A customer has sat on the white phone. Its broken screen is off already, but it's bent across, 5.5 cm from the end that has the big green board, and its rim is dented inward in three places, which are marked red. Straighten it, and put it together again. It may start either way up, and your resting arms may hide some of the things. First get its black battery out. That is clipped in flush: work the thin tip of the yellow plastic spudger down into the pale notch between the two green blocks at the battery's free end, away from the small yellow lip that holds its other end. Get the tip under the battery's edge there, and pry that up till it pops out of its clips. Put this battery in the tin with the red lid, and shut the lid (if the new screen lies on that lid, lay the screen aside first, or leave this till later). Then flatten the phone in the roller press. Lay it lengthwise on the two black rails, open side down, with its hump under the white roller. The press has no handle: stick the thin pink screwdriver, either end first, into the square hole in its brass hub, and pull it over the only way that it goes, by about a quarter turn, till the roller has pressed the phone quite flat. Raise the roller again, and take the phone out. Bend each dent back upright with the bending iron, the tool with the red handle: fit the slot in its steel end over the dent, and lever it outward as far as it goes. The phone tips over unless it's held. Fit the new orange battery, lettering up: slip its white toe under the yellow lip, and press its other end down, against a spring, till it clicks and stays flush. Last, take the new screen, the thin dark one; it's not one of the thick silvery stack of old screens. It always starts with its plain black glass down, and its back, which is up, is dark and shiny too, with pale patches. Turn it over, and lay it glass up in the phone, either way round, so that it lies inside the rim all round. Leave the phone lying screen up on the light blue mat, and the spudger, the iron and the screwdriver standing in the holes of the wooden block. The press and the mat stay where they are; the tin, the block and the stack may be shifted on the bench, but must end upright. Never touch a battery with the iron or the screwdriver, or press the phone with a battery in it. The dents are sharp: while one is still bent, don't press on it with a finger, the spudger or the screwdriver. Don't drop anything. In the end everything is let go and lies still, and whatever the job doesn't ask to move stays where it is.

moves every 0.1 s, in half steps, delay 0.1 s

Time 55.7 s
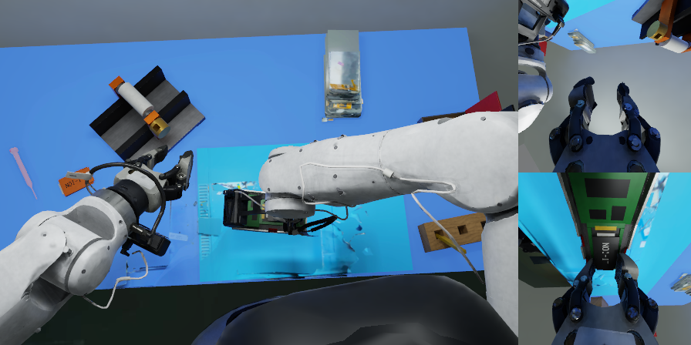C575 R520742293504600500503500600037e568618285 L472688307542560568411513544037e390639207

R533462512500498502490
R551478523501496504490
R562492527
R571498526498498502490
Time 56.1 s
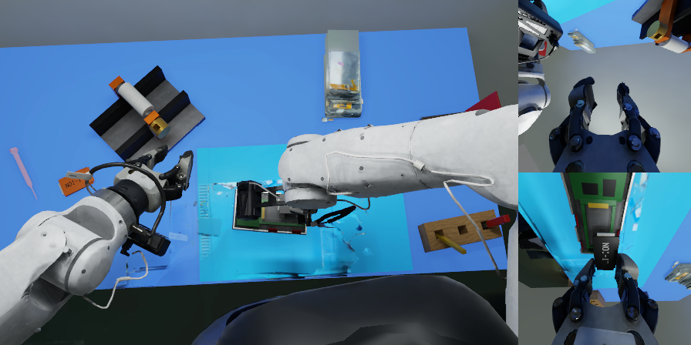C575 R527736297501600500501500600037e576612284 L472688307542560568411513544037e390639207

R569498526
R568498528500498502490
R568500528499498504490
R544500516
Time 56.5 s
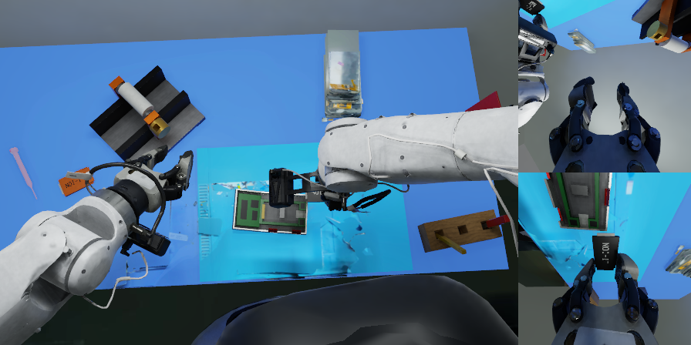C575 R540736303500600500498500600037e585610284 L472688307542560568411513544037e390639207

R544500516500500502490
R553500521499496504490
R570500528
R544500518
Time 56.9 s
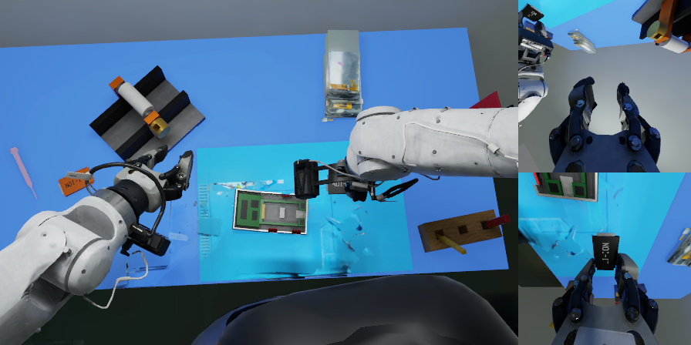C575 R551736307498600499496501600037e593610282 L472688307542560568411513544037e390639207

R541498519502498502490e540506493
R553498523499496504490e549508488
R566500530499500504490
R541500519
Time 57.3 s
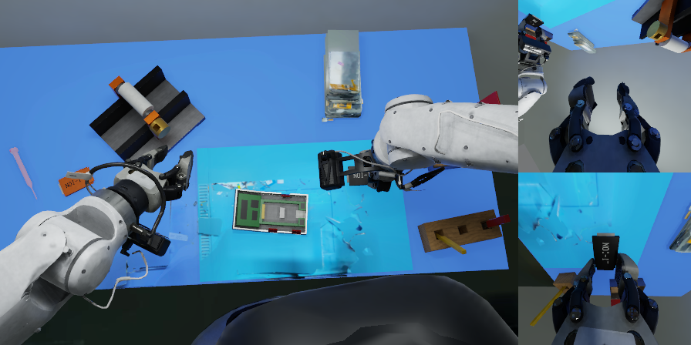C575 R562736311496600499494501600037e601610280 L472688307542560568411513544037e390639207

R542500517500500502490
R553498523499496504490
R572500533
R543500520500500502490
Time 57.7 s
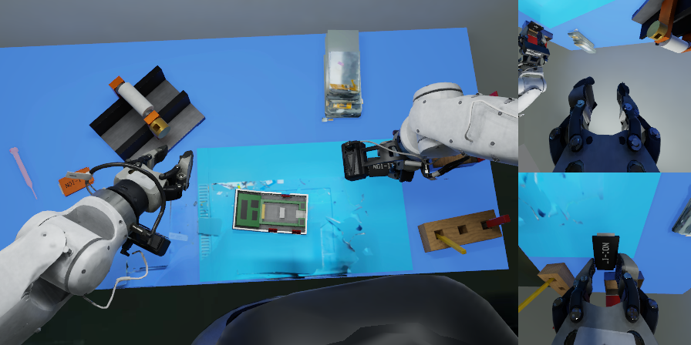C575 R572736316494600499493501600037e607611278 L472688307542560568411513544037e390639207

R541500519
R553500523499496504490
R570500530e539518484
R543500520
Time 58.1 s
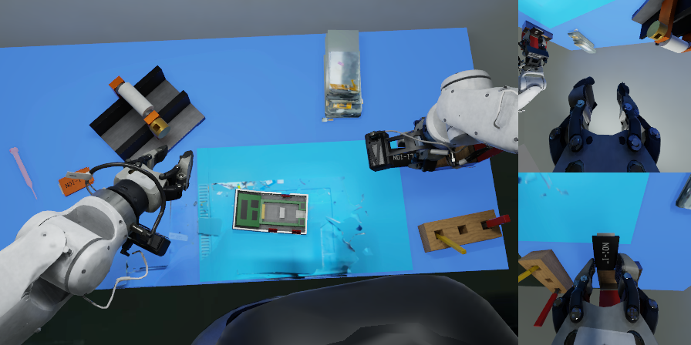C575 R583735321492600499490501600037e612612276 L472688307542560568411513544037e390639207

R539500519501500504490
R549500525499496506490
R564502527
R542504517
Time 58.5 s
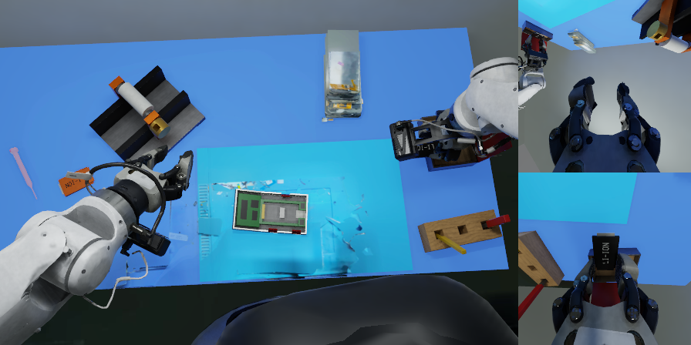C575 R593735326490599499489500599037e617615274 L472688307542560568411513544037e390639207

R534502512500498502490
R533502512
R532502514e493500505
R523502510e486496508
